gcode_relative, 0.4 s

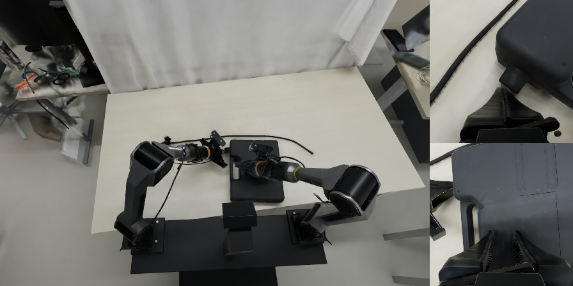R 225 -126 75, 37 16 -92, -16 -96 -23, 25. L 332 -13 12, 35 -53 -77, -82 -57 2, 0. Camera -102 25 956, 45 -1 -89, -5 -100 -1

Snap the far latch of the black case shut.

T1 G91 G1 X0.0 Y0.0 Z0.0 A0.0 B0.2 C0.0 S26.3
T2 G91 G1 X-4.3 Y-0.4 Z22.9 A-0.8 B-0.9 C-1.2 S0.0
